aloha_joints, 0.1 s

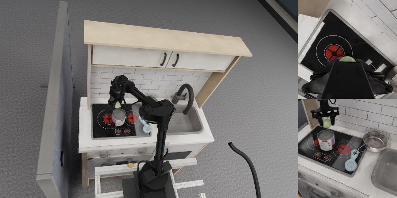R joints 20 22 4 1 64 -22, 335 128 85, -2 0 -100, 67 -75 -1, 30. Camera -210 241 848, 58 -28 -77, -14 -96 24
[0.356, 0.376, 0.071, 0.011, 1.119, -0.388, 0.59]

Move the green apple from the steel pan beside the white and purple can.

[0.525, 0.339, 0.134, 0.012, 1.082, -0.248, 0.00]
